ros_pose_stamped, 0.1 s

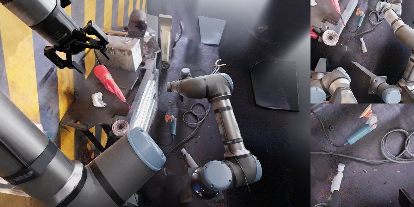R 743 -293 633, -13 -9 -99, 71 -71 -3, 87. L 241 163 1530, 11 -33 -94, 19 -92 34, 87. Camera -126 5 1850, 57 -2 -82, -6 -100 -2
right_pose: {position: {x: 0.7428, y: -0.2930, z: 0.6327}, orientation: {x: 0.920, y: 0.383, z: -0.078, w: 0.017}}
right_gripper: {position: 0.0867}
left_pose: {position: {x: 0.2414, y: 0.1627, z: 1.5300}, orientation: {x: 0.979, y: 0.104, z: 0.036, w: 0.171}}
left_gripper: {position: 0.0870}

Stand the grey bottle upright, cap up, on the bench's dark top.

right_pose: {position: {x: 0.7101, y: -0.2992, z: 0.5056}, orientation: {x: 0.930, y: 0.356, z: -0.086, w: 0.020}}
right_gripper: {position: 0.0873}
left_pose: {position: {x: 0.2414, y: 0.1626, z: 1.5300}, orientation: {x: 0.979, y: 0.104, z: 0.036, w: 0.171}}
